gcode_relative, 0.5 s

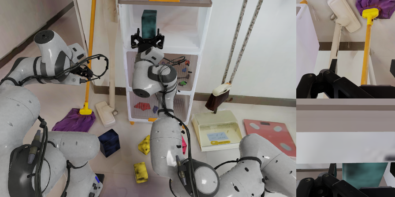R 480 111 625, 93 1 36, 0 100 -3, 89. L 354 438 413, 50 -1 -87, 2 100 1, 89. Camera -424 30 1002, 74 7 -66, 9 -100 1

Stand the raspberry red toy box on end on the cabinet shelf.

T1 G91 G1 X-37.1 Y-0.9 Z-0.1 A0.1 B0.3 C-0.1 S88.8
T2 G91 G1 X-1.8 Y-29.3 Z2.7 A0.2 B-1.5 C0.9 S88.8
